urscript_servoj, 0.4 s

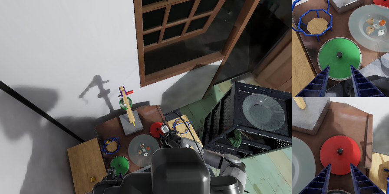R joints -30 -36 62 -90 -3 32 -45, 400 -58 75, 60 41 -69, 57 -82 1, 41. L joints 22 68 -64 -122 -66 48 -20, 140 264 112, 70 -12 -70, -18 -98 0, 45. Camera 48 59 1342, 46 -1 -89, -4 -100 -1
servoj([-0.5167, -0.6351, 1.0789, -1.5755, -0.0601, 0.5651, -0.7833]) # right
rq_move(153) # right
servoj([0.3754, 1.1890, -1.1109, -2.1222, -1.1471, 0.8374, -0.3457]) # left
rq_move(144) # left

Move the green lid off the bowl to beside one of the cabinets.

rq_move(152) # right
servoj([0.3077, 1.1245, -1.1019, -2.0316, -1.0948, 0.7917, -0.3303]) # left
rq_move(143) # left
